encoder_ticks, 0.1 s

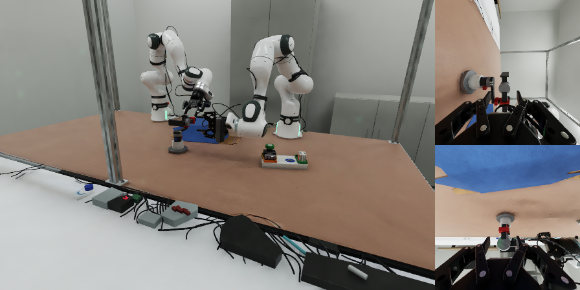R joints 48 21 16 -115 -79 134 -61, 405 18 175, 74 5 -67, -7 100 0, 68. L joints -25 36 14 -117 -109 91 62, 553 157 172, 8 -100 0, 0 0 100, 68. Camera 1665 804 487, -85 -41 -32, -43 90 0
2593,2292,2232,734,1144,3570,1356,68,1763,2463,2204,717,813,3088,2748,68

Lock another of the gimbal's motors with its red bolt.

2585,2323,2223,753,1118,3581,1368,68,1745,2470,2188,728,790,3112,2749,68
